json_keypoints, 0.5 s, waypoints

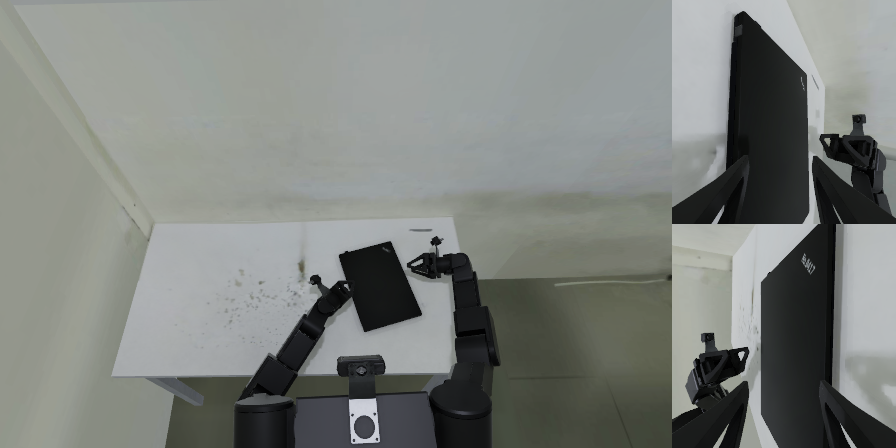R 543 -232 70, 16 90 -41, 12 -43 -90, 54. L 477 -1 70, 70 -59 -40, 11 -46 88, 50. Camera -99 44 1322, 56 -1 -83, -3 -100 -1
{"right": {"points": [523.8, -339.6, 118.5, 538.3, -215.8, 102.8, 547.4, -247.3, 36.6]}, "left": {"points": [393.8, 70.5, 119.0, 481.3, -16.8, 101.0, 473.4, 15.5, 39.9]}}

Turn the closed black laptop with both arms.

{"right": {"points": [516.0, -334.0, 86.4, 530.8, -210.2, 70.8, 539.7, -242.1, 4.1]}, "left": {"points": [400.5, 73.9, 88.2, 486.3, -14.7, 68.1, 477.8, 18.3, 7.3]}}
